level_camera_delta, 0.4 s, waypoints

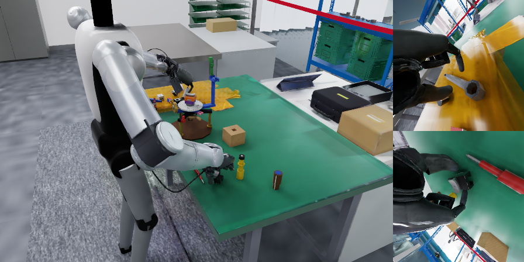R 75 757 941, 16 98 -8, 45 0 89, 43, tips 77 129 71, 41 141 146, 26 99 68, 2 107 72, -20 113 68. L -65 716 1654, 2 99 17, -99 0 12, 40, tips 54 -121 96, 5 -136 149, -8 -97 68, -29 -99 69, -49 -97 67. Camera 768, 0 51 86, 100 0 0

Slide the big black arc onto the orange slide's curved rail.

R500501501500500501457t493504494i499493497m500500500r500500500 L500500500500500500505t500500499l500500500
